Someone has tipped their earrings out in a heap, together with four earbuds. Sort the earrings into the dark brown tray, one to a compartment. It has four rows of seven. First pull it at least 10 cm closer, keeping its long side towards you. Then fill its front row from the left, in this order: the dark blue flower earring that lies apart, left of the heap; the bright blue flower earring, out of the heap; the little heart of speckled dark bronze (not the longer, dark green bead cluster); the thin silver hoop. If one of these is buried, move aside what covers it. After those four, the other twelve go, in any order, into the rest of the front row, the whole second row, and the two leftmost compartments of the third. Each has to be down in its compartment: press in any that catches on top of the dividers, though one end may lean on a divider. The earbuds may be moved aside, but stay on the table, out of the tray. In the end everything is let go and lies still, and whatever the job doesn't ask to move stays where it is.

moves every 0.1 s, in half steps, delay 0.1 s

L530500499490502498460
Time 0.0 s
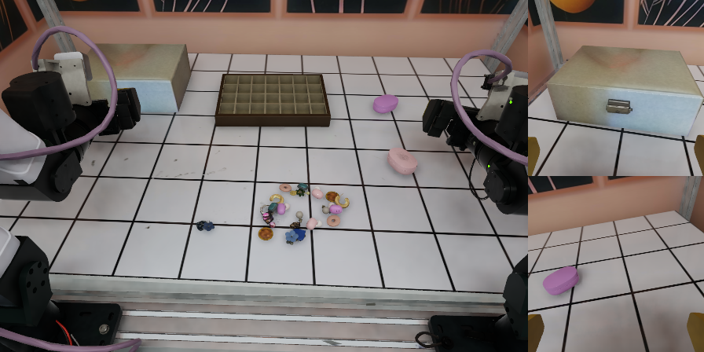C546 R592595379513525596598510484094 L423588387490516598599498510093

L560500499480502499460
L584496500472502499465
L552492505480496499486
L542504502474492499493
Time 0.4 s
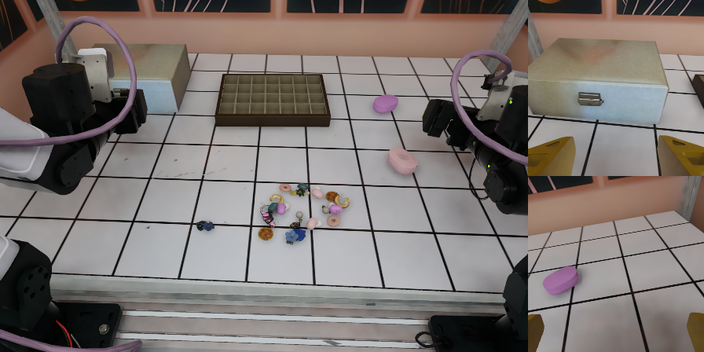C546 R592595379513525596598510484094 L435587387497523597600498504044

L546518496466490500500
L570508497464494500500
L578496498466494498500
L570500495464492500500
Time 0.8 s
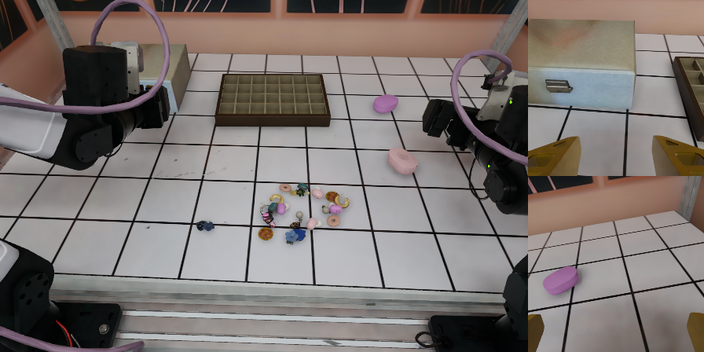C546 R592595379513525596598510484094 L449588387499539592600499502040

L566510489462492500500
L567518487460492502500
L569526487456492504500
L569524485456492506500
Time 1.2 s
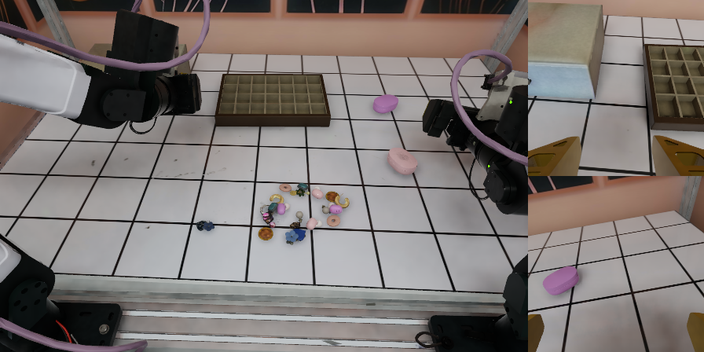C546 R592595379513525596598510484094 L461587387501551586600497500040

L568520489458494506500
L568518489458494506500
L566518491458494506500
L568518499458496506500
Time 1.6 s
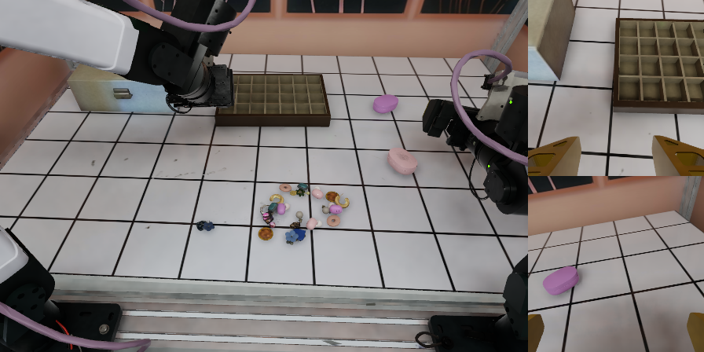C546 R592595379513525596598510484094 L476588387502565576600497500040

L568518505456498504500
L568520507456500504500
L563522517454502504500
L555524523454502506500
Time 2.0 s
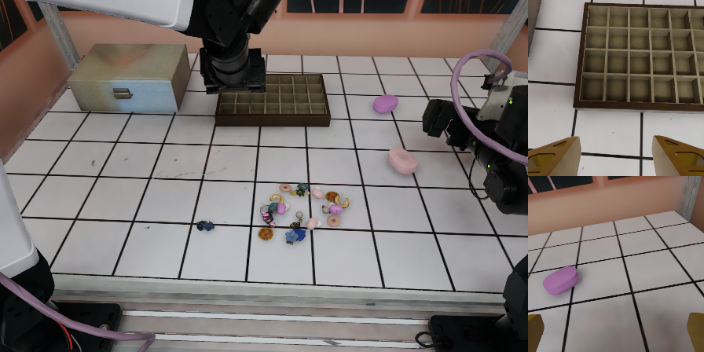C546 R592595379513525596598510484094 L489588392502576564600497501040

L547524526454502506500
L522526507462502508500
L506536498464502508500
L496540496464500508500
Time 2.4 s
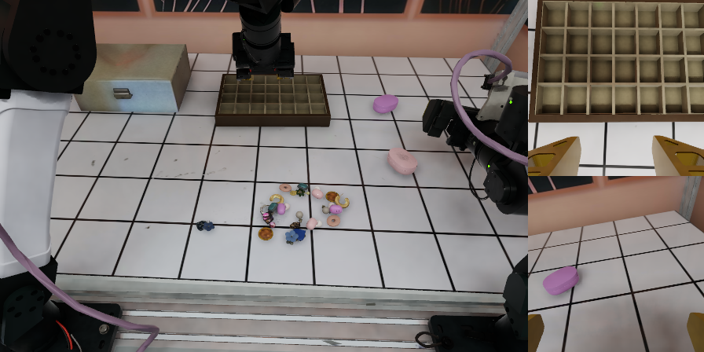C546 R592595379513525596598510484094 L500588399505585553600496498040

L502540508468500508500
L502540508470500507500
L498538498472500507500
L496530494474500507500
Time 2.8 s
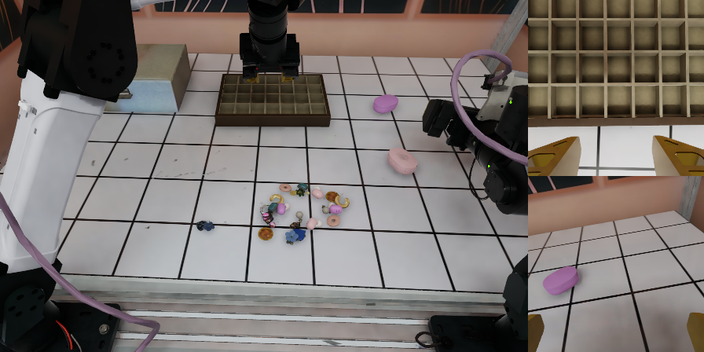C546 R592595379513525596598510484094 L503592402505590544600496498040

L492528494476500507500
L490524492480500507500
L483530487484500507500
L481534485486500507500
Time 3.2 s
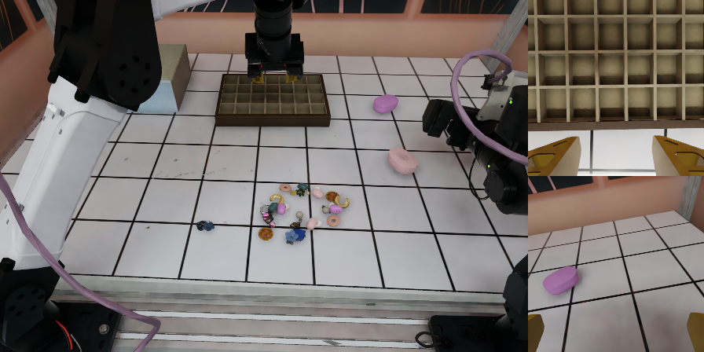C546 R592595379513525596598510484094 L505593403505592539600496498040

L483536487488500507500
L485530489490500504500
L488520495492498504500
L490514498494498502500
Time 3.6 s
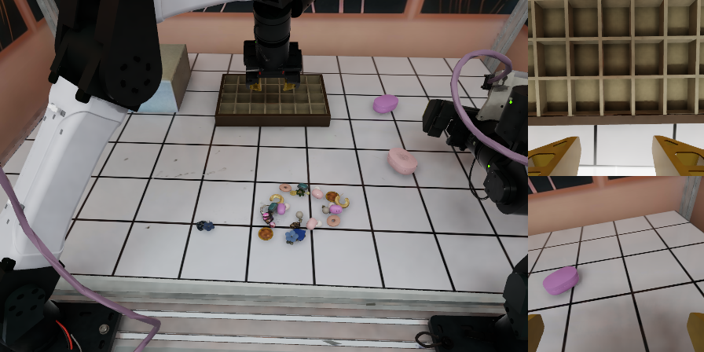C546 R592595379513525596598510484094 L504597402503593536600498497040

L492510500
L492508500
L492508500
L492508500
L494508498
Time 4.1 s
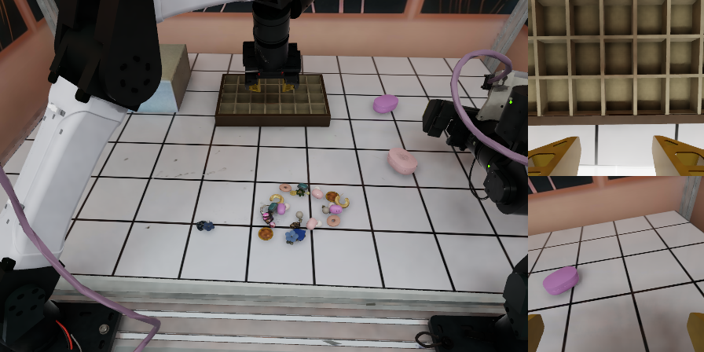C546 R592595379513525596598510484094 L503597402503594535600498498040

L496508496
L498506494
L498504494
L498500496
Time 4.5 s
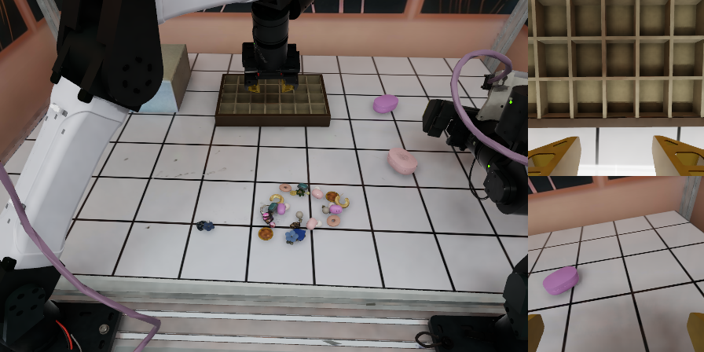C546 R592595379513525596598510484094 L503598402503594534600498498040

hold
hold
hold
hold
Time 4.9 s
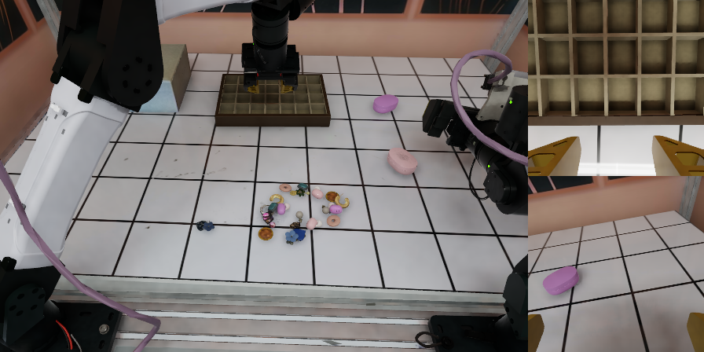C546 R592595379513525596598510484094 L503598402502594534600498498040

hold
L505514518504502500516
L510528536506502500516
L510548538506502502509
L508558536508502502500
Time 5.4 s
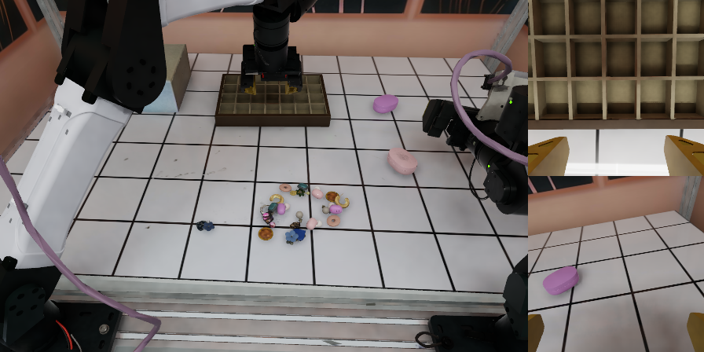C546 R592595379513525596598510484094 L503600403502594533600499498055

L505544528510502500500
L505536524512502499500
L503534522510502500500
L503524520510502500500
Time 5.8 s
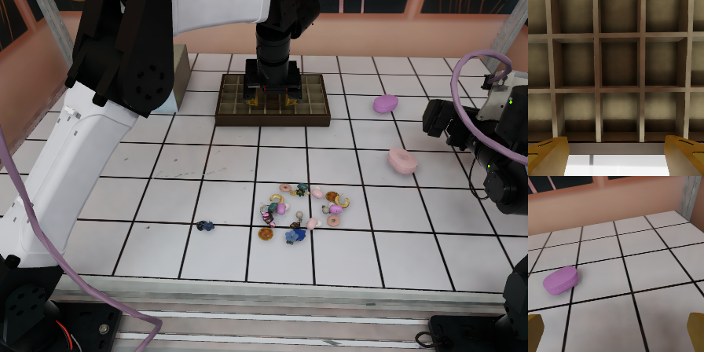C546 R592595379513525596598510484094 L504608404501594533600499498056

L501516520510502500500
L501510518510502500500
L499508516508502500500
L499504514508500502500
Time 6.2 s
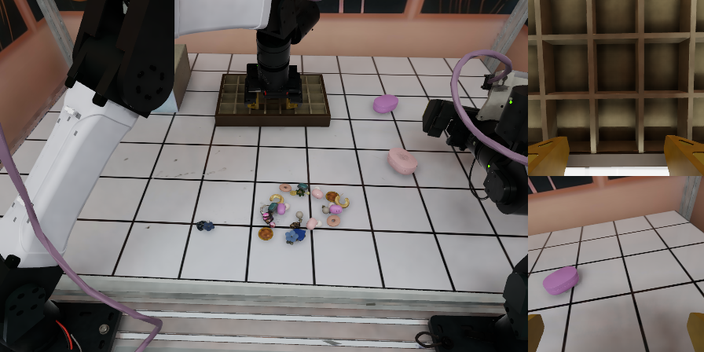C546 R592595379513525596598510484094 L504610405502594534600499497056

L499510514508500502500
L497516512506500502500
L496520508
L496516508
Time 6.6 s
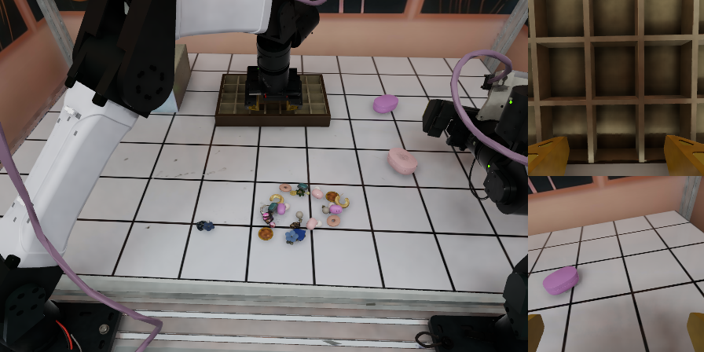C546 R592595379513525596598510484094 L504612406502594535600498497056

L496516508
L496518508
L496516508
L496512508
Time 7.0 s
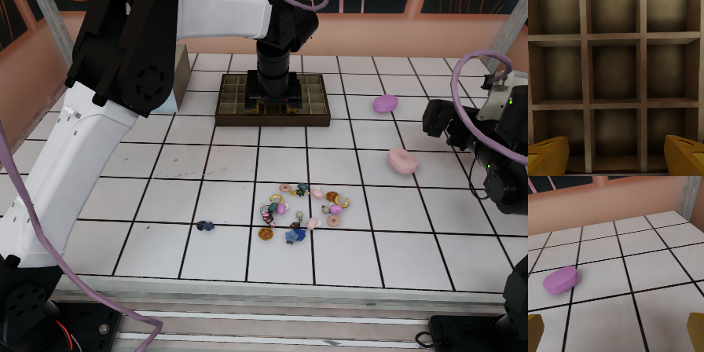C546 R592595379513525596598510484094 L504614406503593536600498497056

L496510506
L496510506
L496510504
L494510504502500502494
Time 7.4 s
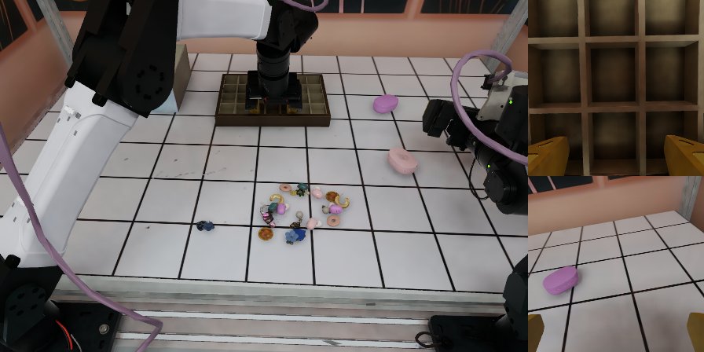C546 R592595379513525596598510484094 L505614406503593536600498497056

L496510502502500502494
L496508502500500502488
L498502502500500502488
L500500500500500500488
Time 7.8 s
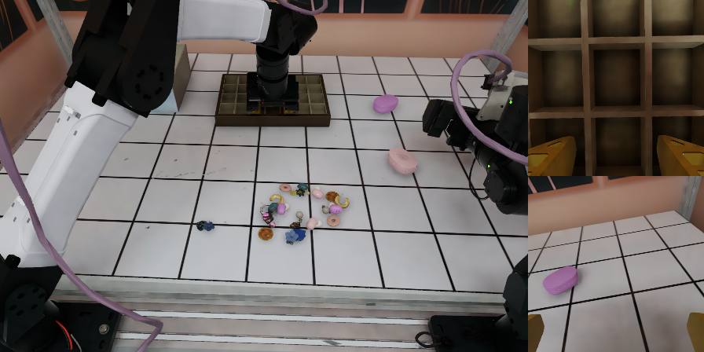C546 R592595379513525596598510484094 L504615407502593537600499497044

L502500500500500500488
L502500500500500500491
L502498500500500500492
L500500500500500500494
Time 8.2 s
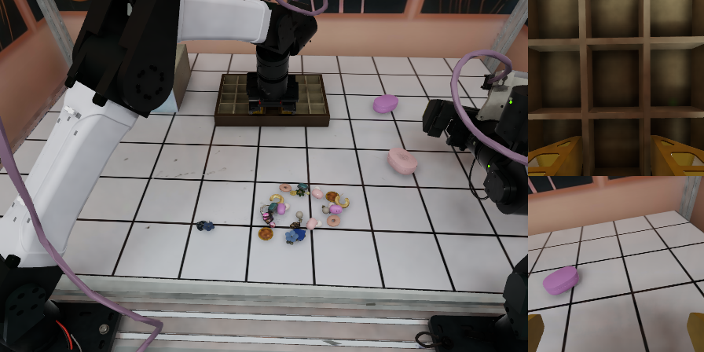C546 R592595379513525596598510484094 L504615407502593537600499497036

L503496484500500500494
L507496470500502500504
L503494448
L499492430
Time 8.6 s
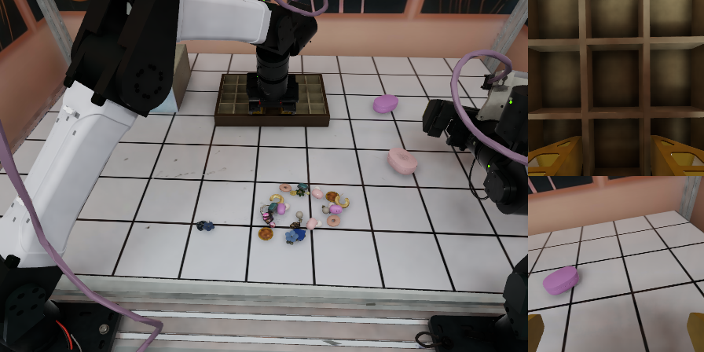C546 R592595379513525596598510484094 L504615407502592539600499497036

L502490414
L505490406
L507490402496504498500
L507490402496504498500
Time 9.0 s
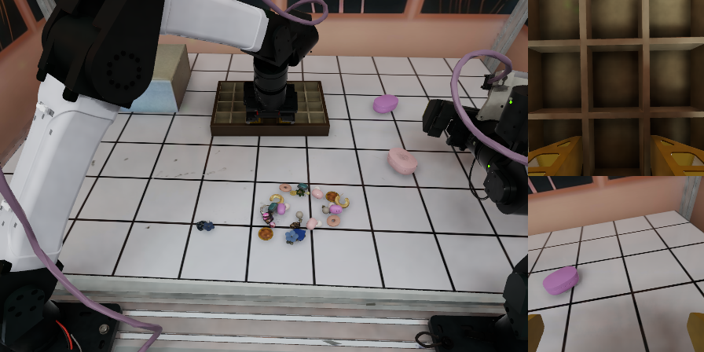C546 R592595379513525596598510484094 L503615397502592539600499498036

L505492406496504498500
L506492412494504498500
L504494420494502498500
L503496428494502498500
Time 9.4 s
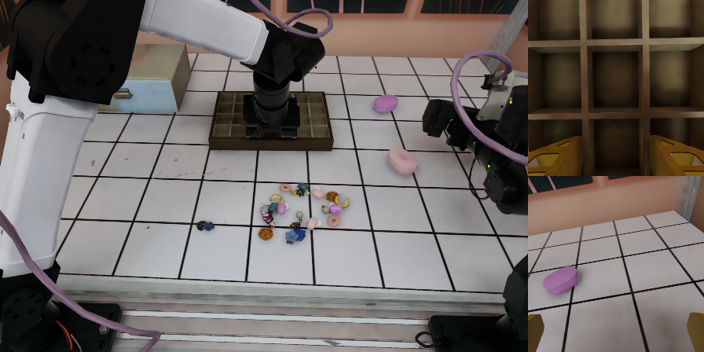C546 R592595379513525596598510484094 L503615386502592540600499496036

L501496438494502498500
L499496446494502498500
L500496456494502500500
L498496460494502500500
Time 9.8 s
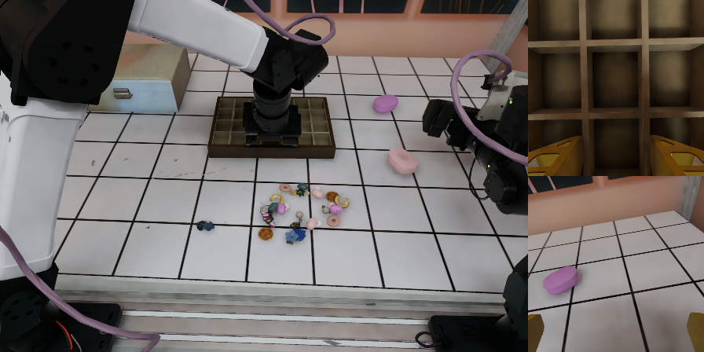C546 R592595379513525596598510484094 L503615382502592540600499496036

L498496464492502500500
L498496464492502500500
L498496464492502500514
L498496466492502500514
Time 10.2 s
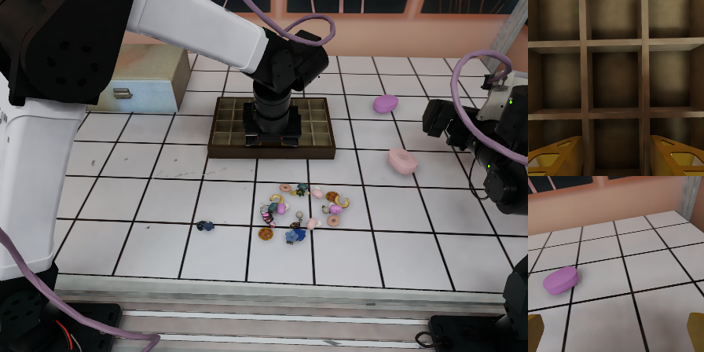C546 R592595379513525596598510484094 L503615381502592540600499496038

L501492470494502498510
L499488478494502498500
L497452486
L498416492
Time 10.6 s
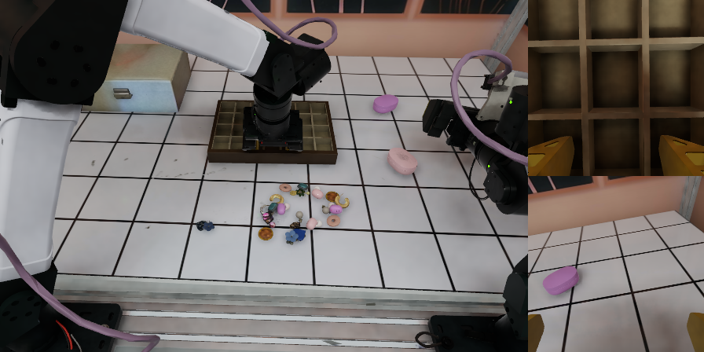C546 R592595379513525596598510484094 L503615378502592538600499495049

L500390498
L506372508504500496500
L507398514506500494500
L503434512506498496500
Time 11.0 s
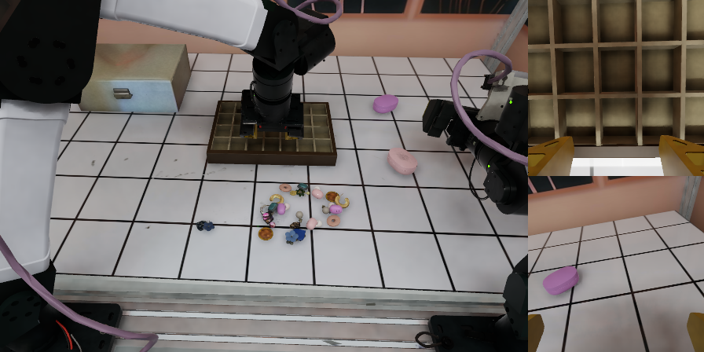C546 R592595379513525596598510484094 L503604376502593536600500494049

L498464508
L503474512
L507472516506498494500
L509470518508498494500
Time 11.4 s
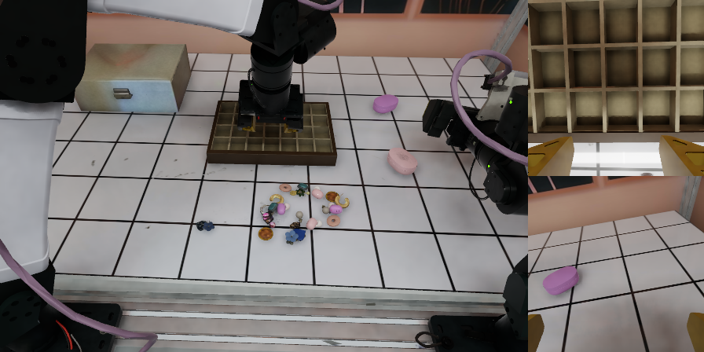C546 R592595379513525596598510484094 L502601375501594534600501494049

L509472518508498494500
L507476516506498494500
L503484512
L498490508
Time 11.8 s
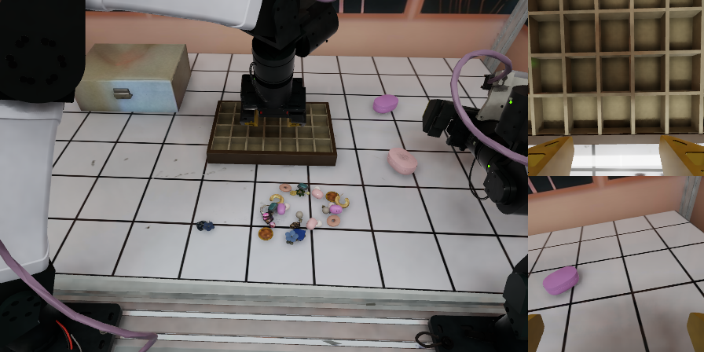C546 R592595379513525596598510484094 L504599376503593536600499495049

L498494504
L500496502
hold
hold
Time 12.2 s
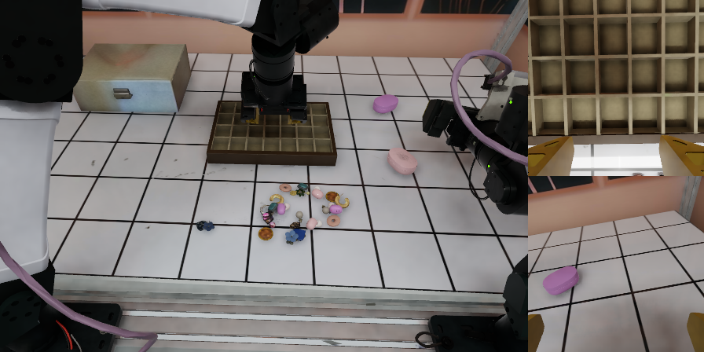C546 R592595379513525596598510484094 L504598376503593537600499495049

hold
L498500500500502502500
L496502496500506502500
L494502490498514506500
L487504483496524510500
L481510471493534514500
L474518459489542519500
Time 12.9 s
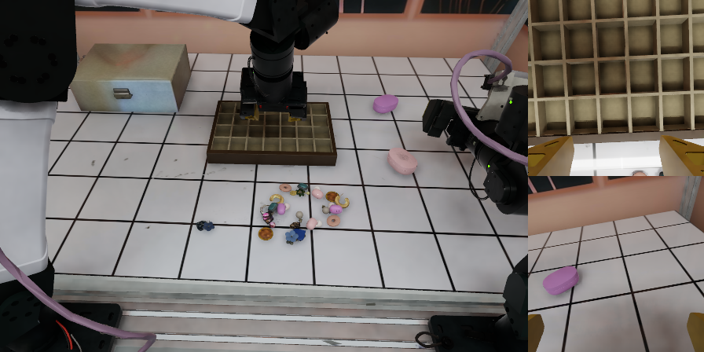C546 R592595379513525596598510484094 L504596376504593538599499490049

L470524449485550523500
L467528444483558525500
L465528438481566527500
L463530432481572527500
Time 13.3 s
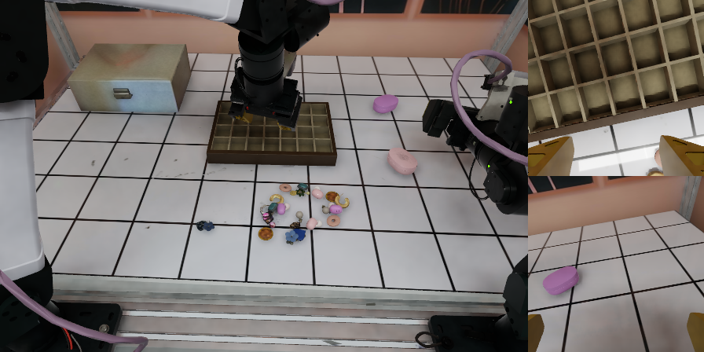C546 R592595379513525596598510484094 L500596371505594534595506469049

L460530428479576527500
L458530424479580527500
L458530422479582525500
L456532420477584525500
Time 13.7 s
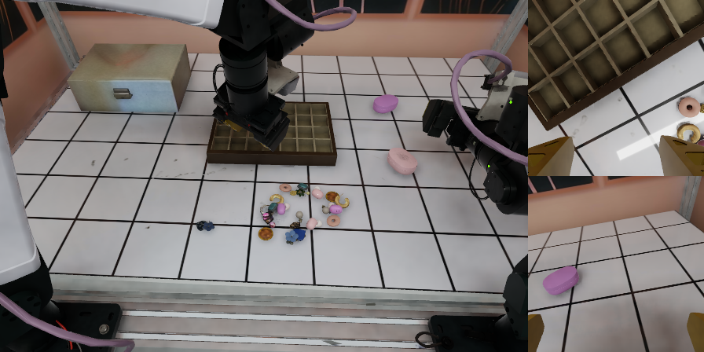C546 R592595379513525596598510484094 L494597363504596527579514440049

L458532418477586523500
L458534418477588521500
L458534414477588521500
L458534414477586519500
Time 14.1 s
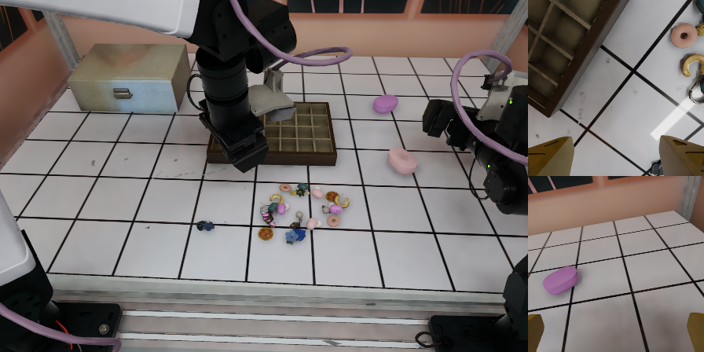C546 R592595379513525596598510484094 L487598355503598519550515415049

L460534416477584517500
L460534420477580515500
L460534422477576513500
L462532426477570511500
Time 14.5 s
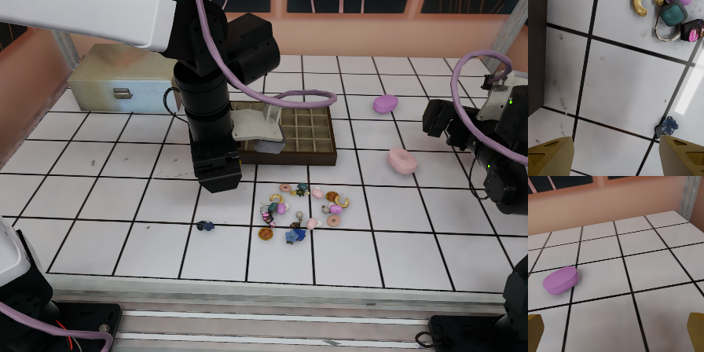C546 R592595379513525596598510484094 L481600346502599513516512402049

L465530430477564511500
L469530435478556509500
L471528439478548509500
L473528445480540509500
